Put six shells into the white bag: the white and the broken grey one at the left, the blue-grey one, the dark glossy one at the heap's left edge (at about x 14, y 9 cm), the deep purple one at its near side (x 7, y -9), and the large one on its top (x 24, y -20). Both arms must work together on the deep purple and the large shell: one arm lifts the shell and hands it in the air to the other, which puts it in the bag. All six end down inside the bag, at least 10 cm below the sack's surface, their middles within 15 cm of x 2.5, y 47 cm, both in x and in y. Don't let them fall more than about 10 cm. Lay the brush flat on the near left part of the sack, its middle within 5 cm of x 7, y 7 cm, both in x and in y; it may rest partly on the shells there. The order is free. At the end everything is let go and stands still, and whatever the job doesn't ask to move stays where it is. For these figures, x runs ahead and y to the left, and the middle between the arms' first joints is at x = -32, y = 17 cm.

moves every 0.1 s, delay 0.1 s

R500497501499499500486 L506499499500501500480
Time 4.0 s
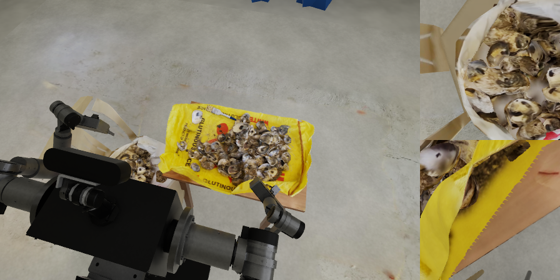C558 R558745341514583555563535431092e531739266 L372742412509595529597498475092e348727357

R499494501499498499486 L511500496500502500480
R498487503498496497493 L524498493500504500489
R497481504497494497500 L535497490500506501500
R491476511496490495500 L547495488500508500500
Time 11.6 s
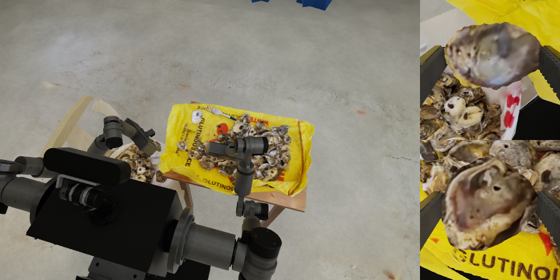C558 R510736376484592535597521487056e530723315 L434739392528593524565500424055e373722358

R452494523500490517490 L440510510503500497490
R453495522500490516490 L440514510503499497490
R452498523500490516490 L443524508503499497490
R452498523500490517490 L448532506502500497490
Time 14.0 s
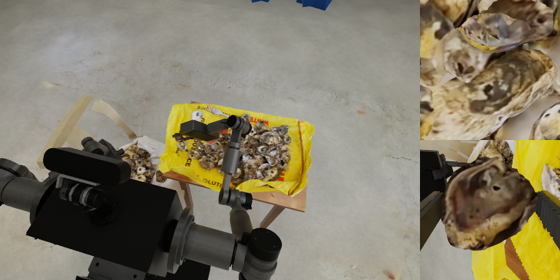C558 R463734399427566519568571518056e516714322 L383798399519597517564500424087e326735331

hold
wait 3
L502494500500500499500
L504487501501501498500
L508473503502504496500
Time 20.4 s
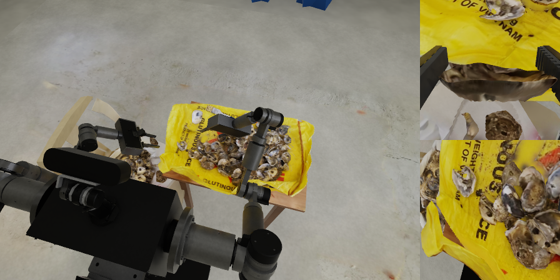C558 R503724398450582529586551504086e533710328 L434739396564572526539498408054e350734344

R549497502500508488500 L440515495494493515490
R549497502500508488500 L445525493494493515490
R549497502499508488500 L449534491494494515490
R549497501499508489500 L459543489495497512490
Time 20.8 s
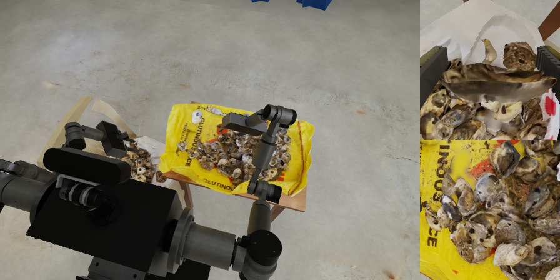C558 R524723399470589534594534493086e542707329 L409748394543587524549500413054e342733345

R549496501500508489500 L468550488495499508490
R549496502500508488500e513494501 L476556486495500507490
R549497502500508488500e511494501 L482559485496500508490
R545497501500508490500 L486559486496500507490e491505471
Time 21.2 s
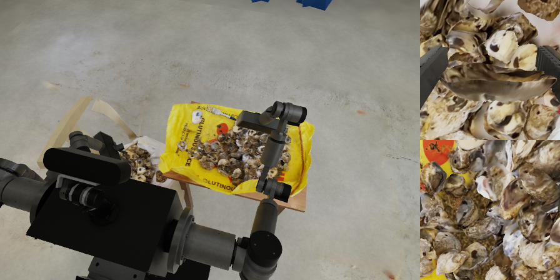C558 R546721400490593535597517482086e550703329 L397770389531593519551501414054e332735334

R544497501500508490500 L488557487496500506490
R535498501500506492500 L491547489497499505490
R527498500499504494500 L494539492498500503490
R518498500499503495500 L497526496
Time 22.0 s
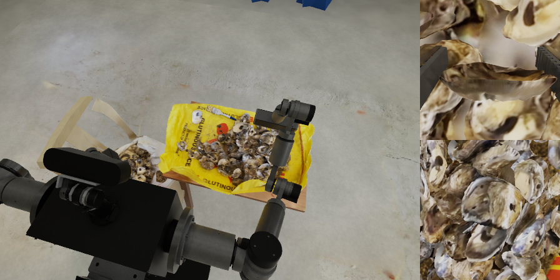C558 R567720400511593535595500469086e557701329 L392799383522597513550500414054e328737322

hold
hold
hold
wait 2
L500500500500500500525
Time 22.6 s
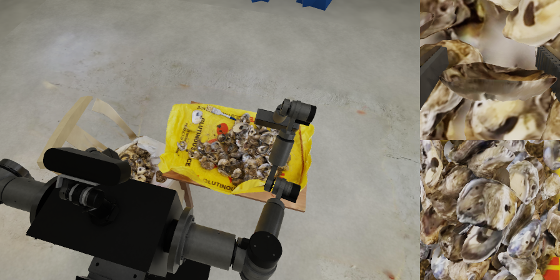C558 R568720400511593535595500469086e556701329 L392799383522597513550500414054e328737322

L500500500500500500525
L500500500500500500520
L500500501500500500507
hold
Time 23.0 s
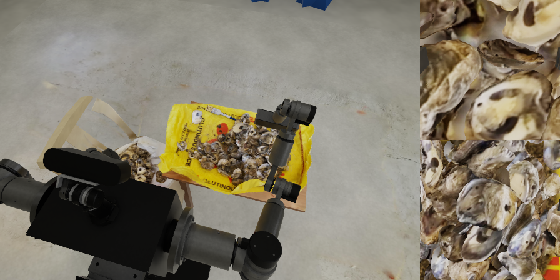C558 R568720400511593535595500469086e556701329 L392799383522597513550500414078e328737322

hold
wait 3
L501495501500499500500
L502489503501498500500
L505476507502496499500
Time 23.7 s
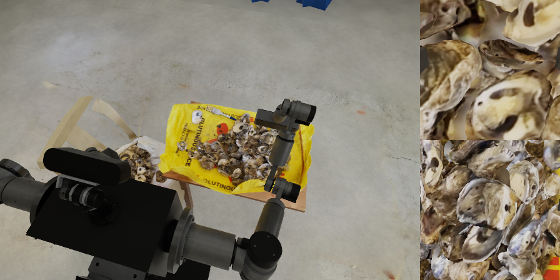C558 R568720400511593535595500469086e556701329 L392798384522597514551501414078e329737323

L508466510502495498500
L511454514503494497500
L513445516504492497500
L515445517505492497500
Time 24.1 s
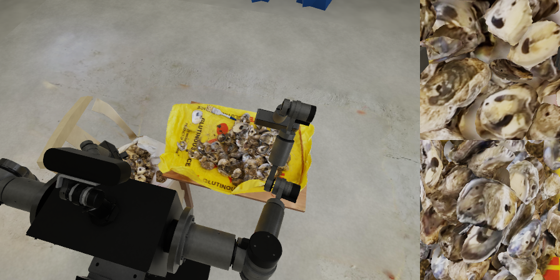C558 R568720400511593535595500469086e556701329 L395781389523595519559502419078e335737328

L517445519505492496500
L523447522505491496500
L528450524505491496500
L534455527505491496500
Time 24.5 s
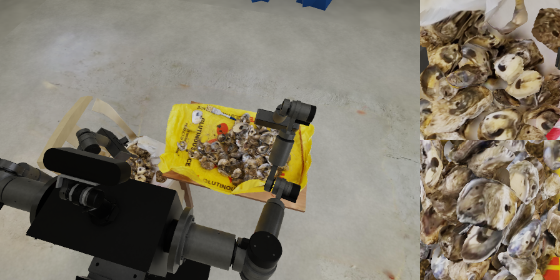C558 R568720400511593535595500469086e556701329 L405755398526592531571504429078e352734342

L539461529505490496500
L544469531505490496500
L548476532505491496500
L550484531505491496500
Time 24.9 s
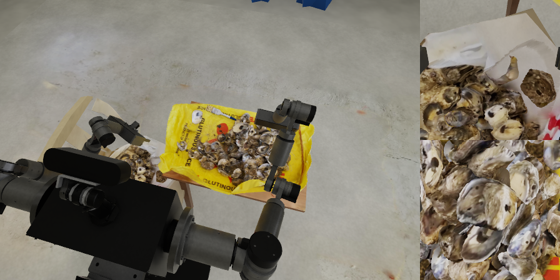C558 R568720400511593535595500469086e556701329 L424742411525588541581504441078e370727352

L552489531504492496500
L552492531504492497500
L553493531505492497500
L552495531504492497500
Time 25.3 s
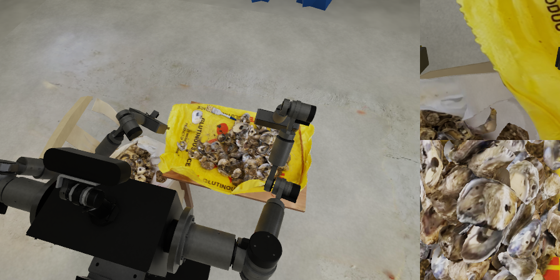C558 R568720400511593535595500469086e556701329 L444739423524584548587503451078e383720356

L552495531504492496500
L552493531505492496500
L552494530504493497500
L545493526504494497500
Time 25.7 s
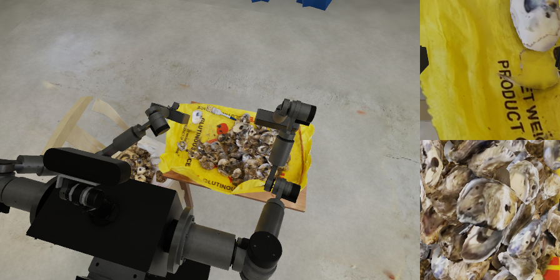C558 R568720400511593535595500469086e556701329 L466738436521580556593502462078e396707359

L537494522504494498500
L525495515502497499500e513467511
L515494509501499499500e505477511
L506497505
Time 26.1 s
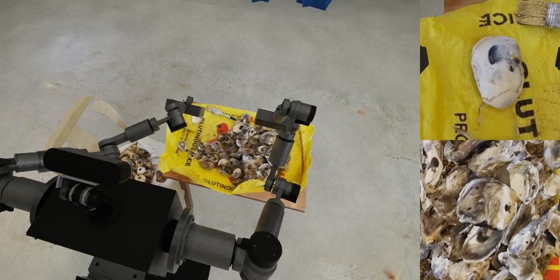C558 R568720400511593535595500469086e556701329 L480736444519577560595500469078e405692362

L502499501
hold
hold
hold
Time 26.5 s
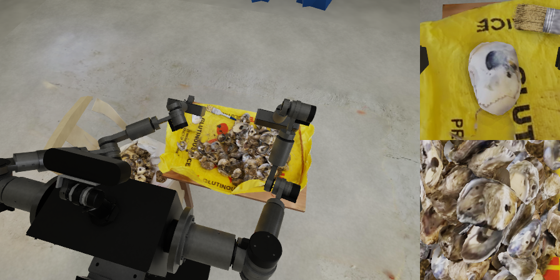C558 R568720400511593535595500469086e556701329 L481736445519577561595500470078e406690363

hold
R500505500 L500506501501499500493
R500511500 L501511502503499499493
R500523500 L502523502505498499500
R499532500 L502535503506497498500
R499530499 L502533503505497498500e496510498
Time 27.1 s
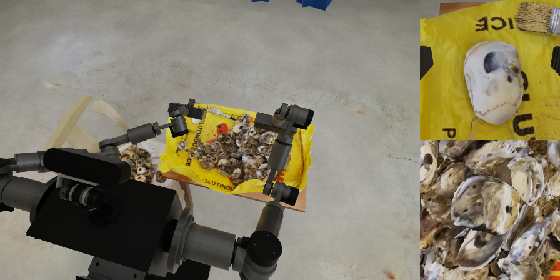C558 R568727400512593535595500469086e555705326 L482743446519573566596499472072e406693362

R499525499 L501527503505498499500e499503499
R499519499 L500520503
R499514499e493510494 L501514502
R500511500e493508495 L501511502
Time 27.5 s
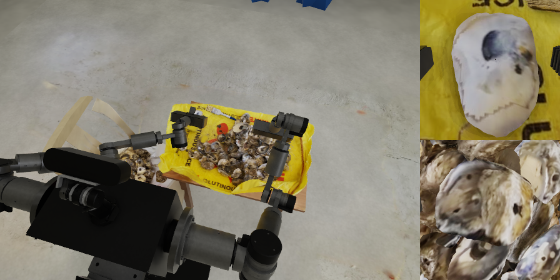C558 R568737400511593535595500469086e554711322 L482754447518569570597500475072e405696361

R500510500 L502508502
R500505500 L501504501
hold
hold
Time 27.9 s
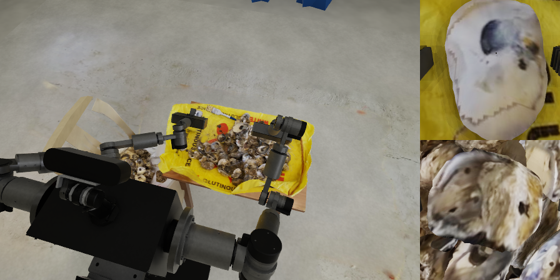C558 R567740400511593535595500469086e552713321 L482757448518569570597500475072e406694361

hold
R500500500501500500460 L500500500500500500460
R500500500501500500460 L500500500500500500460
R500500500500500500460 L500500500500500500460
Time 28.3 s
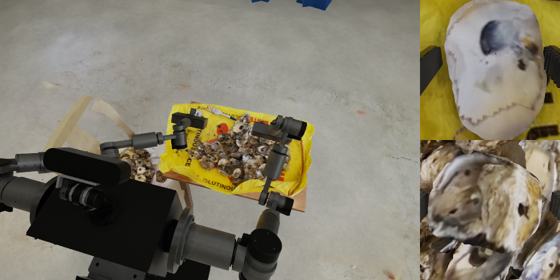C558 R567740400511593535595500469070e552713321 L482757448518569570597500475059e406694361

R500500500500500500460 L499501500500500500460
R500500500500500500460 L500501500500500500460
R500500500500500500460 L500500500500500500460
hold
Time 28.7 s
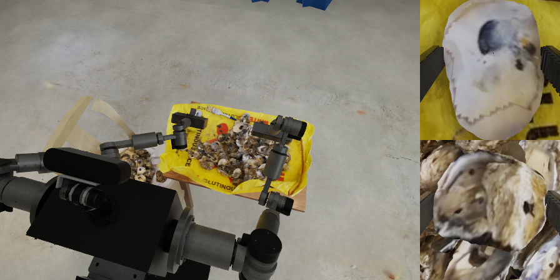C558 R567740400511593535595500469065e552713321 L483757448519569570597500475057e406694361

hold
hold
hold
R500493500 L500493499
R500486500 L499486498
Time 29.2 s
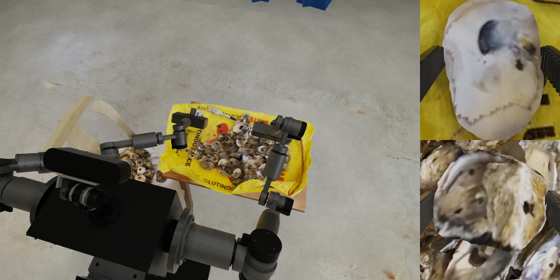C558 R567739400511593535595500469065e552713321 L483756448519569570597499475057e406695361

R500479500 L499480496
R500474501 L499474495
R500475501 L499477495
R500479501 L498482496
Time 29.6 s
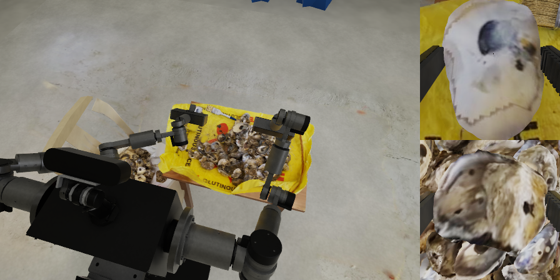C558 R567730400511593535595500469065e553708325 L483746446519569570597500474057e404696361

R500488501 L499490498
R500497500 L500498500
hold
hold
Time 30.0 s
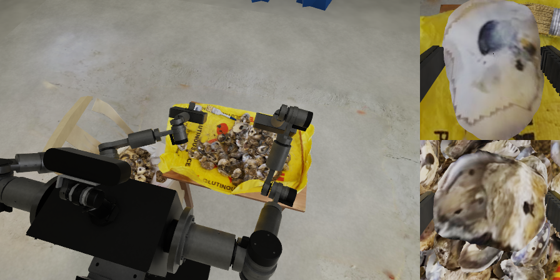C558 R567726400511593536595500469065e554705327 L482743446519569570597500475057e403697361

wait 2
L494500498
L489500496499501501490
R496500500500499501490 L476501493497501501490
R492500500500499502490 L464502490496502501490
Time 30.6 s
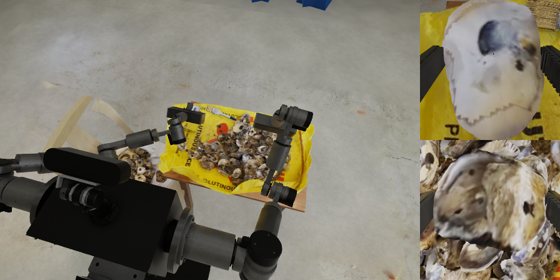C558 R567726400511593536595500469065e553705327 L478743444519570569597500474057e400701362

R482500500500498504490 L452503488495503502490
R474499500500496506490 L444503485494503503490
R463499500500494508490 L442502484494503502490
R455500500501493510490 L441503484494503502490
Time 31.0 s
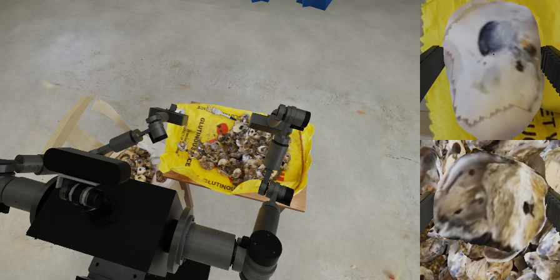C558 R558726400503593536596507474065e550706328 L458743439520575563595501469057e385713363

R451500500501493511490 L440503484494503503490
R449500500500493511490e473503504 L440502484494503503490
R448501500500492511490e472503503 L441502484494503502490
R446502500500492511490 L441503484494503502490
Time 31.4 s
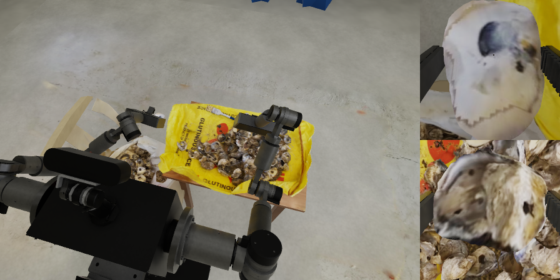C558 R537726400484592536596523484065e541707329 L432743432520581555593501464057e367721362

R447503499500492511490 L442508483493503503490
R448503499500492512490 L443512482493503503490
R448504500500493511490 L447522481493503503490
R448504500500493511490 L451530480493504503490
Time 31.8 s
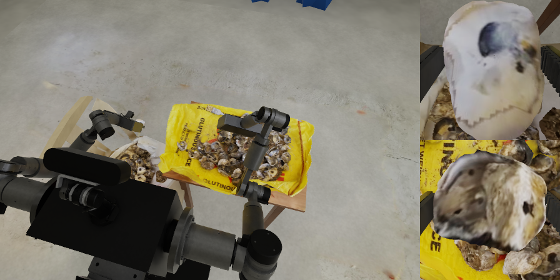C558 R514727400464587533592539496065e531709328 L407747424519587545591501460057e350726359

R448505499500492512490 L458540479492503504490
R448506499500492511490 L463547479492503504490e471512470
R448507499501492511490 L471551480493503503490e476511469
R449507499501492512490 L476554480493502503490
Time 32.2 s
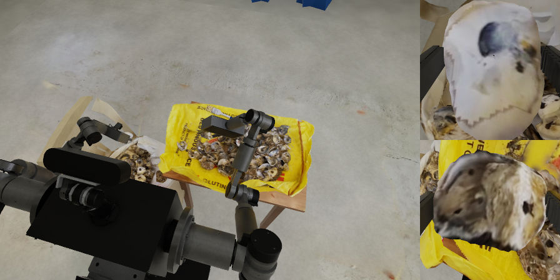C558 R492729400446580528584554506065e521711326 L390765416517592534589501455057e335730349

R451508499500493511490 L478554481493503504490
R453508499500493510490 L479552482494503504490
R462506499500494508490 L484544486495502502490
R470504499500496507490 L489536490496501501490
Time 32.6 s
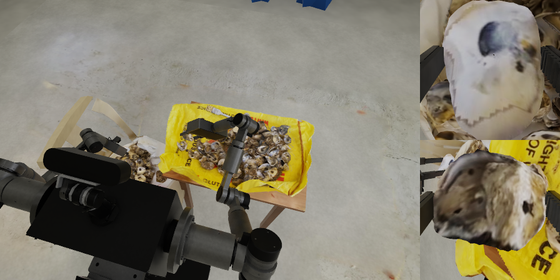C558 R470734399431569521572567516065e513712323 L380790408513596524587500451057e327733338

R480503499500497505490 L495525495
R488502499500498503490 L498516498
R495501500 L500507500
hold
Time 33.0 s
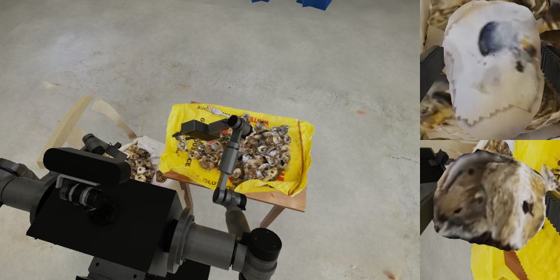C558 R464734399427565519568571518065e511713322 L379797407513597522587500450057e326733335

hold
hold
L500500500500500500532
L500500500500500500532
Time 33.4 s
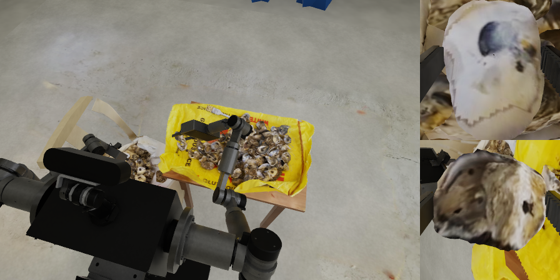C558 R464734399427565519568571518065e511713322 L379797407513597522587500451060e326733335

L500500500500500500526
L500500500500500500513
hold
hold
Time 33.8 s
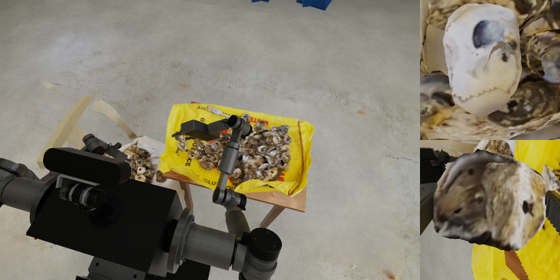C558 R464734399427565519568571518065e511713322 L379797407513597522587500451088e326733335

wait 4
L502493500501502499500
L504487501502504499500
L509473501504508497500
L514460502505512494500
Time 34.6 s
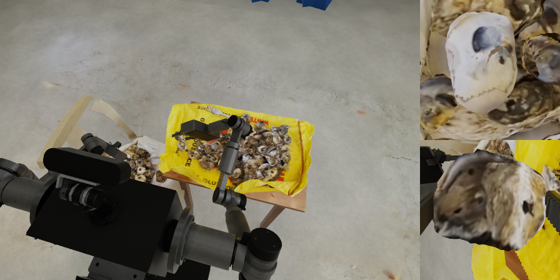C558 R464734399427565519568571518065e511713322 L380792407516596524585500447088e324732336

L518449503506516493500
L520441503507518493500
L522439502508519492500
L524439502508520491500
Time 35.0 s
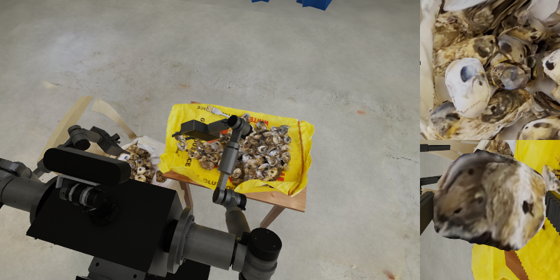C558 R464734399427565519568571518065e511713322 L389769408532591527568498427088e319728342

L530442500508520491500
L536446497508520491500
L544452493508514488500
L549456491507508486500
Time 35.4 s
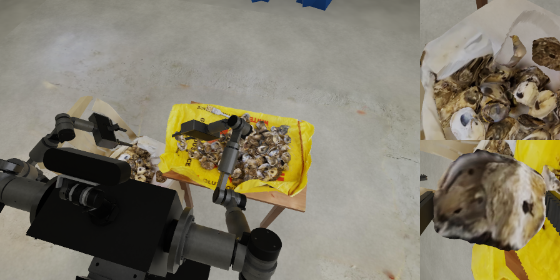C558 R464734399427565519568571518065e511713322 L403745407552581526544500410088e318723351

L553464487505507486500
L557470486505506485500e535516495
L559473484505506485500e539519490
L560475482505506486500
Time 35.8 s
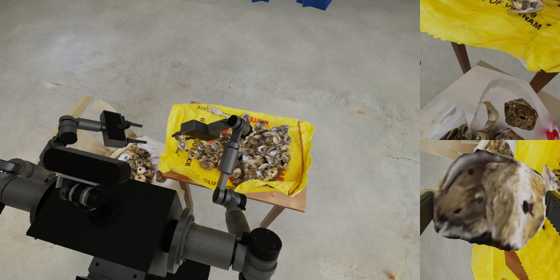C558 R464734399427565519568571518065e511713322 L427730401571565525534500406088e330727352

L561485488504505488500
L562493493504504489500
L553506500502502494500
L544519507
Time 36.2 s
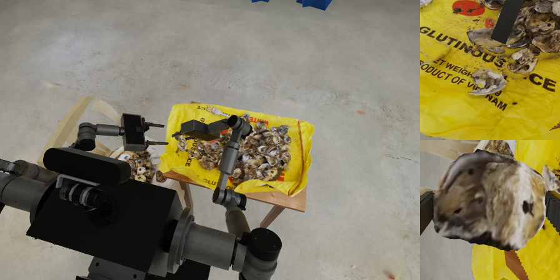C558 R464734399427565519568571518065e511713322 L455727397583551523527500404088e347733347

L533519508
L524513506
L518510505
L514508504
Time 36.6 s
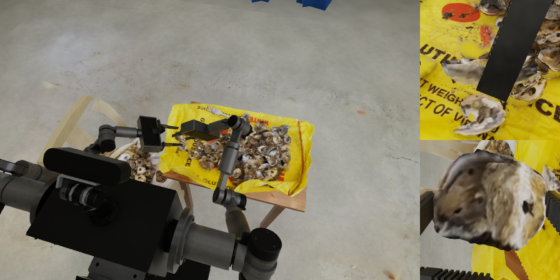C558 R464734399427565519568571518065e511713322 L466733400583551523527500404088e355733346

L507504502
hold
hold
hold
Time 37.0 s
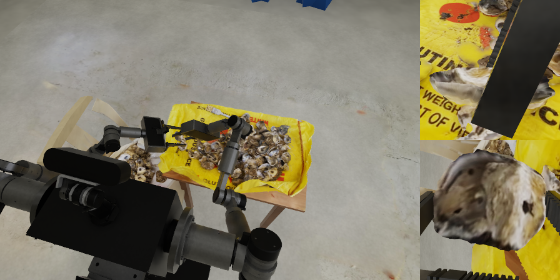C558 R464734399427565519568571518065e511713322 L469734401583551523527500404088e357733347

L499501499500500500460
L499502499500500500460
L500501500500500500460
L500500500500500500460
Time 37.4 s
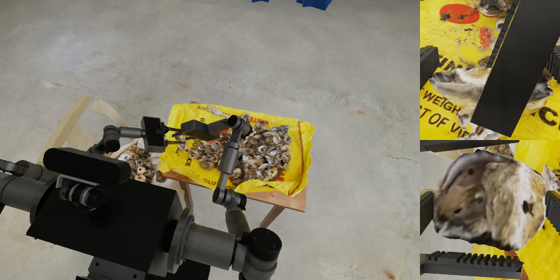C558 R464734399427565519568571518065e511713322 L468734401583550523527500404061e356733346

L499501500500500500460
L500501500500500500460
L500500500500500500460
hold
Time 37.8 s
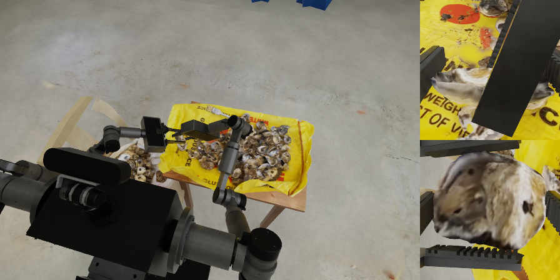C558 R464734399427565519568571518065e511713322 L468734401583550524527500404057e356733346

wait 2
R500500500500500500517
R500500500500500500517
R500500500499500500513
hold
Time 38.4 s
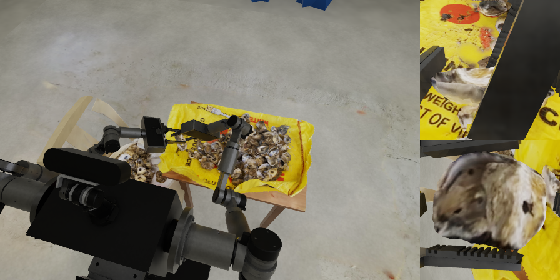C558 R463734399427565519568571518081e511712322 L468734401583550524527500404057e356733346

hold
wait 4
R503498500
R506495499
R513489497
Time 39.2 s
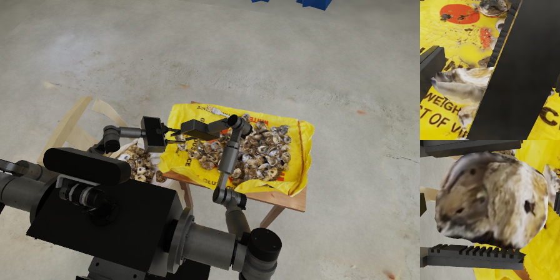C558 R464733399426565518568571518081e511712323 L468734401583550524527500404057e356733346

R519484496
R527486505505497495500 L494501499500500501490
R533489513509493490500 L488502499499499502490
R536496524512490486500 L475504497498497505490
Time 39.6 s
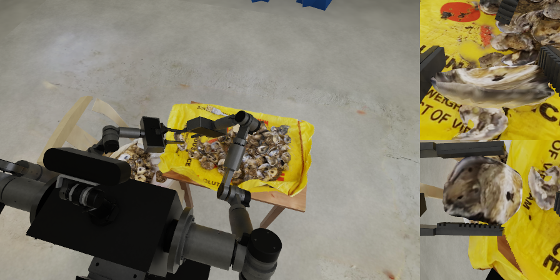C558 R473727400429568519570567524081e516709326 L467734400583551523527500404057e355733346

R537504533515488482500 L464505495497496507490
R537505536516487481500 L452507494496496510490
R537505536516487481500 L443508494495495512490
R537505536516487482500 L440509494495494512490
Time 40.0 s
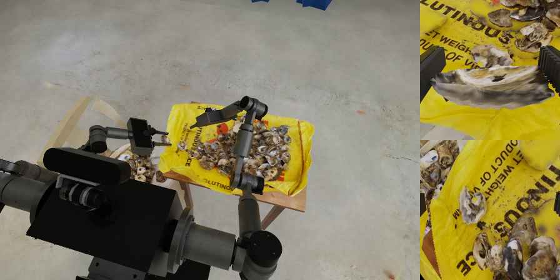C558 R488729413444580523577539551081e526701334 L449737398574562525533499406057e348733346

R537506536516487482500 L439509493495494512490
R537505536517488482500 L439510492495494512490
R537506535516487481500 L440509492495494512490
R535506534515488482500 L441515491495494513490
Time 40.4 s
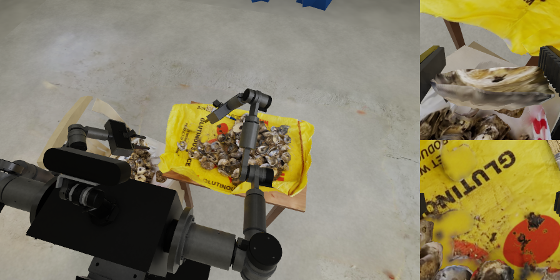C558 R504732429462585535569502572081e533694338 L423741395559576526542498409057e336731347

R533504532515489484500 L443520490495494514490
R527503526512490487500 L448530489494495513490
R522503521509493489500e496497501 L453536487494497511490
R515503514506496493500 L461544485495498509490
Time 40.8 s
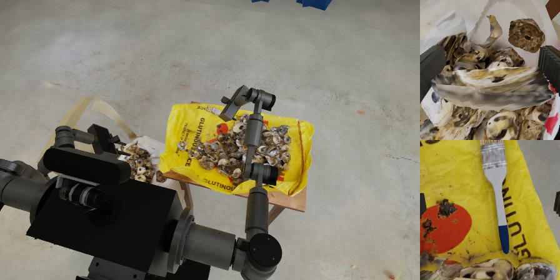C558 R518734442475584548554471579081e536692339 L399751390541588523549500413057e325730343

R507502508503497496500 L468550485496499507490e479505459
R504500503 L475555483496500507490e485505460
L480557483496500507490
L482556484496500506490
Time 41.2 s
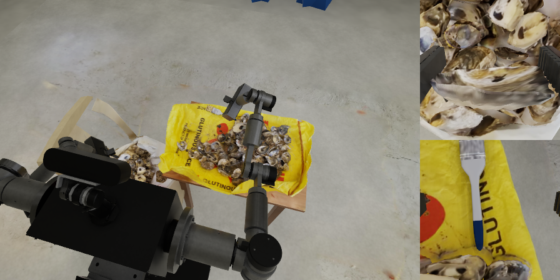C558 R521734445478584551550465579081e535691339 L386773384530593519551501414056e316731329

L483555484496500506490
L487546488497500504490
L491538491498500503490
L496525495
